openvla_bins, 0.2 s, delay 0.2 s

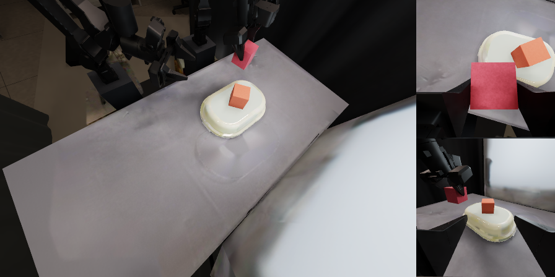R -65 -232 379, 95 29 15, -23 91 -34, 86. L 136 -316 426, 24 54 81, -57 75 -33, 54. Camera 441, 11 -33 -94

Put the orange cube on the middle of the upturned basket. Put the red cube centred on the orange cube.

128 128 128 128 128 128 254 127 162 115 121 142 163 144
